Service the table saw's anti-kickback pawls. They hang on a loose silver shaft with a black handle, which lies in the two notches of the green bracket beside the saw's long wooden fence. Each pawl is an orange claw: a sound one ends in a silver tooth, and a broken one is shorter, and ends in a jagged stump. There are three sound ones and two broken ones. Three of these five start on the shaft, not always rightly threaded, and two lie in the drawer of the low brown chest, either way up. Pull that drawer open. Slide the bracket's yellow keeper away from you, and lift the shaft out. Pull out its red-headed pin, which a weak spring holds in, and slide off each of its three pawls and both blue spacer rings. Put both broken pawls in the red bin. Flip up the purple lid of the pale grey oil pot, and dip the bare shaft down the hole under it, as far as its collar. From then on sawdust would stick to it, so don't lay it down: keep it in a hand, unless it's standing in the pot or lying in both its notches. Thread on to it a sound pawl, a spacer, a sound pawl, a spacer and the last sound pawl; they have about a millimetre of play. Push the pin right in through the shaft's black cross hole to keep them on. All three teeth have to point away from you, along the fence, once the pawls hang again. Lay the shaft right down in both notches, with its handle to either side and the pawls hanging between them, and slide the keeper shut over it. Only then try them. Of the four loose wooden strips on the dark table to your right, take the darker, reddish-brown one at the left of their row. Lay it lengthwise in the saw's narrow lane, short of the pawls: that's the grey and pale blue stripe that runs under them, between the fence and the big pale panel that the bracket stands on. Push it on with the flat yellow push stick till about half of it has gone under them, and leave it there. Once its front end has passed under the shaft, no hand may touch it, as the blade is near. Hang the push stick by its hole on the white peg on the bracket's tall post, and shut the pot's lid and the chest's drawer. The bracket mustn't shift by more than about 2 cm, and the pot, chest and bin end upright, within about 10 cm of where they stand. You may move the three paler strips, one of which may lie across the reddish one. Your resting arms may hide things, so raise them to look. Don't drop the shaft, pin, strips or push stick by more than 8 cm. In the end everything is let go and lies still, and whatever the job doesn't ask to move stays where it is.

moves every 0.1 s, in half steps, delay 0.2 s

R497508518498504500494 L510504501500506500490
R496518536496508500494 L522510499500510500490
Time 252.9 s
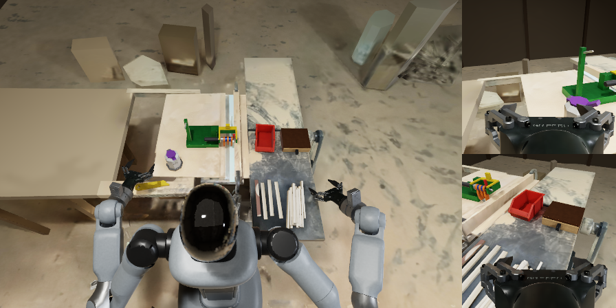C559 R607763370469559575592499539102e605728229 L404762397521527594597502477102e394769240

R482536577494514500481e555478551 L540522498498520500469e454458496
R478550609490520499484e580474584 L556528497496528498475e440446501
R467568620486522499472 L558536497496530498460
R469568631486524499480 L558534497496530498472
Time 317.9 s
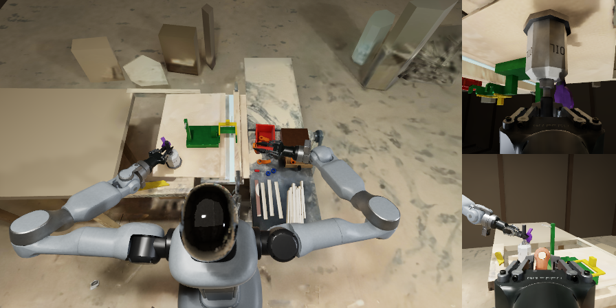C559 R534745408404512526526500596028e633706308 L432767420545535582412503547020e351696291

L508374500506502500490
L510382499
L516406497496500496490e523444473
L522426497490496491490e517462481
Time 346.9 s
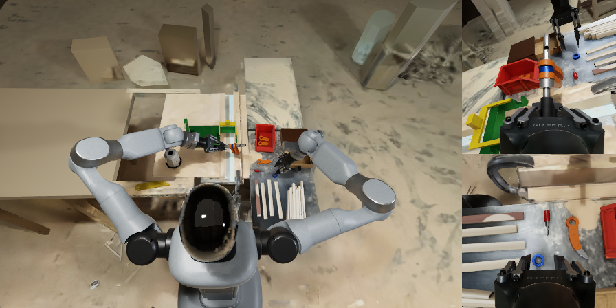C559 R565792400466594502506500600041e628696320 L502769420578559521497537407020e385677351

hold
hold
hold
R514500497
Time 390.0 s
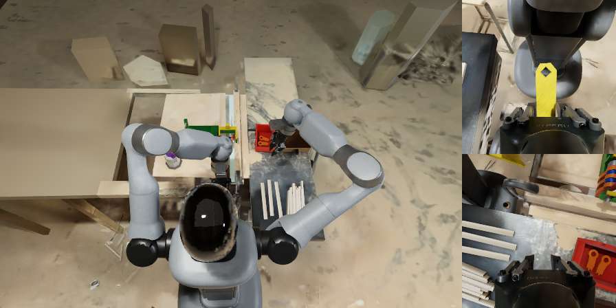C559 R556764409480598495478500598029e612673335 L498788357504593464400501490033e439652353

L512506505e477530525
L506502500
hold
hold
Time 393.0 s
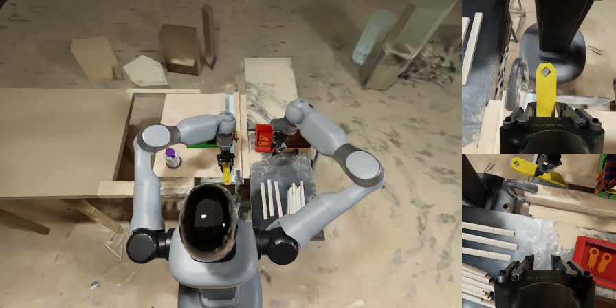C559 R556764409479598495480501598029e611670334 L502791391505593462400501491033e430685373

L483436489501482490490
L474448501501468482490e401476471
L470462508499456476490
L459474516498444472490
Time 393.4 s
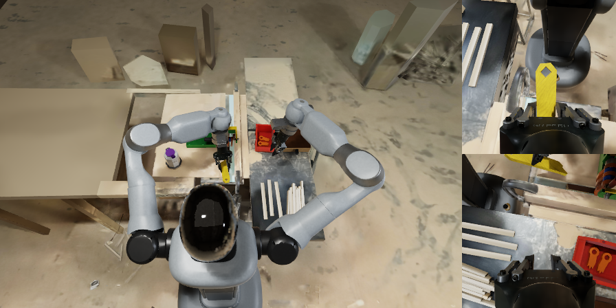C559 R556764409479598495480501598029e611670334 L500781390514592463402507481033e420679369

L459474518498438468490
L455474518498434466490
L457474516498434464490
L459474514498436464490
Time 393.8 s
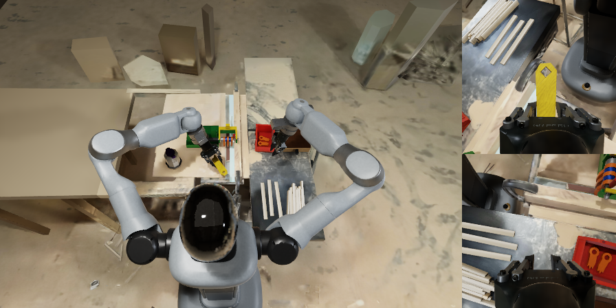C559 R556764409479598495480501598029e611670334 L492774396547585476423527443033e393680357

L459474514498436466490
L459474514498436466490
L459474514498436464490
L455478516498436464490
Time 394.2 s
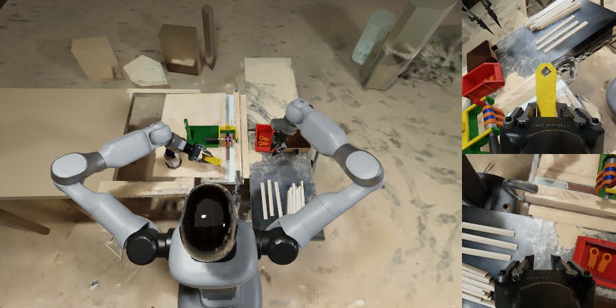C559 R556764409479598495480501598029e611670334 L483768402572569506468541414033e368688336

L455480516498434464490
L455484516498434464490
L457486512498438464490
L453486515498436464490
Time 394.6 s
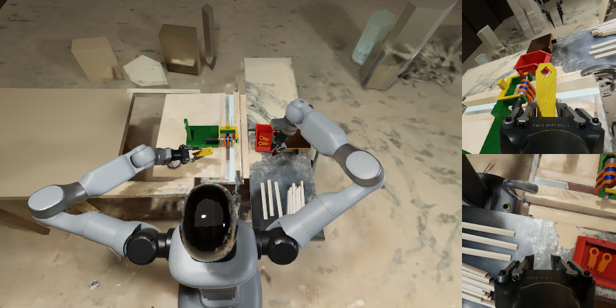C559 R556764409479598495480501598029e611670334 L472763409575548544524542413033e354701313

L451490517496436466490
L453494517496436466490
L451492519498436464490
L459498518498442468490
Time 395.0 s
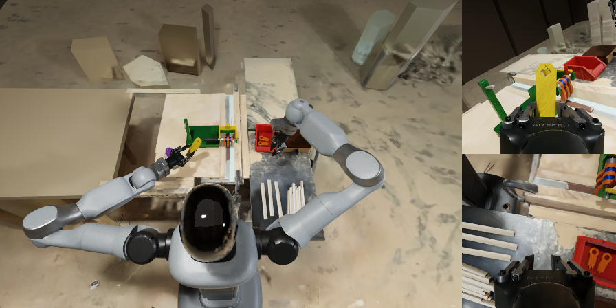C559 R556764409479598495480501598029e611670334 L460760415555531577572528437033e351709302

L465500520498446470490
L481506523499456476490
L493512526499466482490
L499512522499478488490
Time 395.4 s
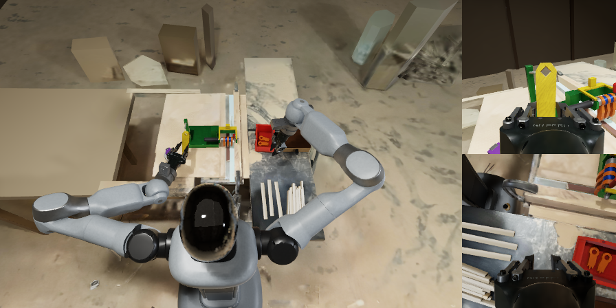C559 R556764409479598495480501598029e611670334 L450758421524522595596507474033e354707315

L499508518500486492490
L498504508500494496490
hold
hold
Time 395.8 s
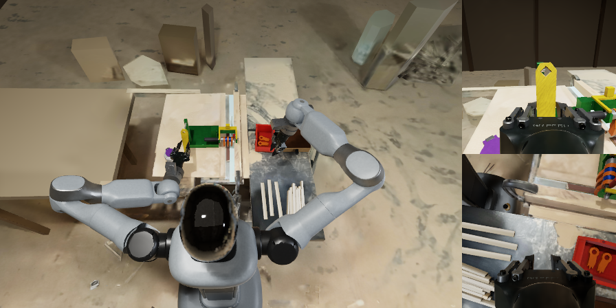C559 R556764409479598495480501598029e611670334 L450760425511521597599499489033e360706330

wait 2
L499500510
L499500522
L498502530
L498502532
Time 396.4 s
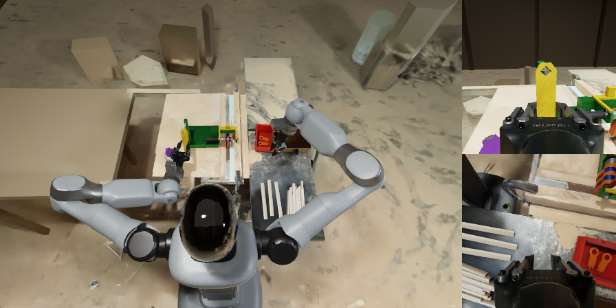C559 R556764409479598495480501598029e611670334 L450761426511522597599498489033e360706331

L498508536
L498510542
L496512536
L496510528
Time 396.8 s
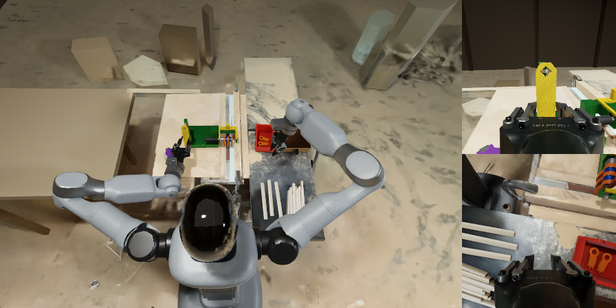C559 R556764409479598495480501598029e611670334 L450762432511521597599498489033e362706333

L499508514500498500523
L500504506500498500523
L500502502500500500520
L498502500500500500507
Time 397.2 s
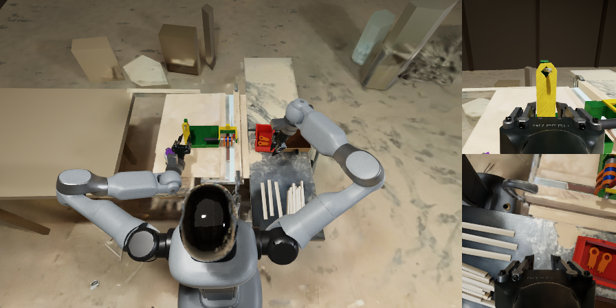C559 R556764409479598495480501598029e611670334 L450763437511521597599499489042e363706336

hold
hold
hold
hold
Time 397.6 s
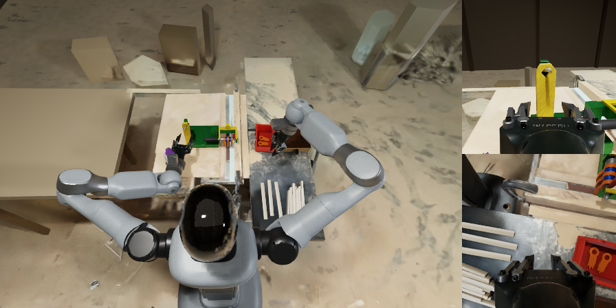C559 R556764409479598495480501598029e611670334 L450763437511521597599498489055e363706336

hold
L497496486
L496492472
L497480444
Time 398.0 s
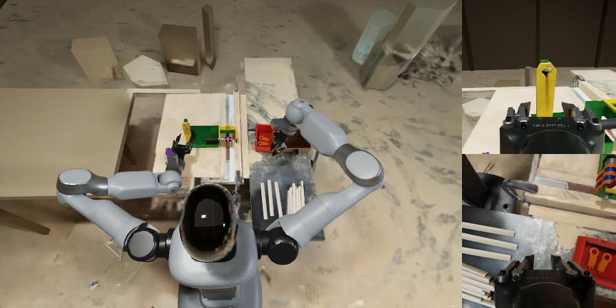C559 R556764409479598495480501598029e611670334 L449764437511521597599498489055e363706335

L496468424
L500466426
L501468438
L502476458
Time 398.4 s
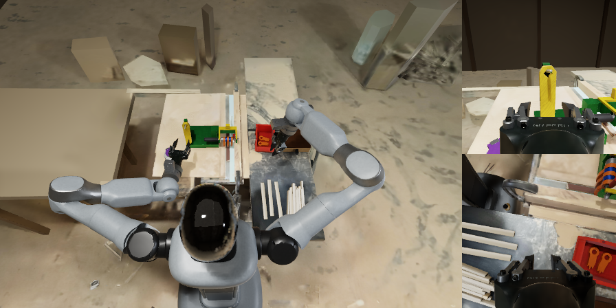C559 R556764409479598495480501598029e611670334 L447760426510521597600499490055e359706328

L502484472
L501492488
L502496498
L502496500
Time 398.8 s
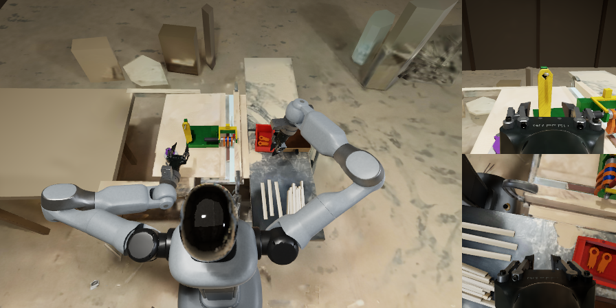C559 R556764409479598495480501598029e611670334 L447756418511521597599498490055e356706322

hold
hold
hold
hold
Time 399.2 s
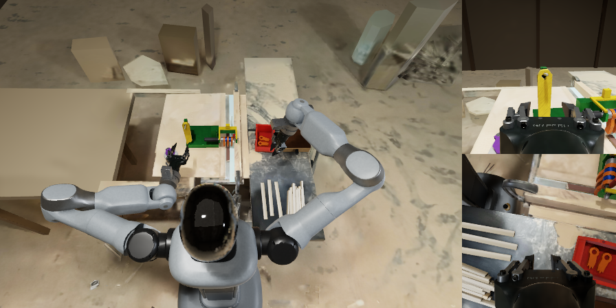C559 R556764409479598495480501598029e611670334 L447756418511521597599498489055e356706321

hold
hold
hold
hold
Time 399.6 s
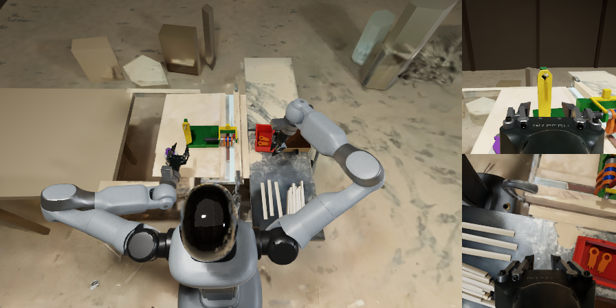C559 R556764409479598495480501598029e611670334 L447755418511521597599498489055e356706321

hold
hold
hold
hold
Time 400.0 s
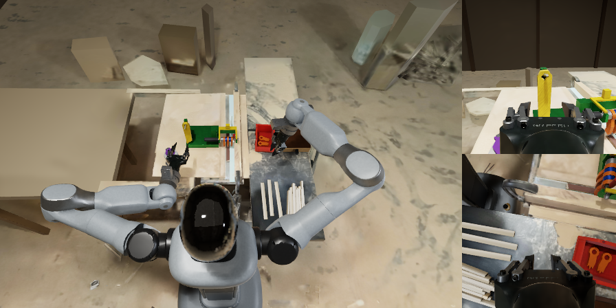C559 R556764409479598495480501598029e611670334 L447755418511521597599498489055e356706321

hold
hold
hold
hold
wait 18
done
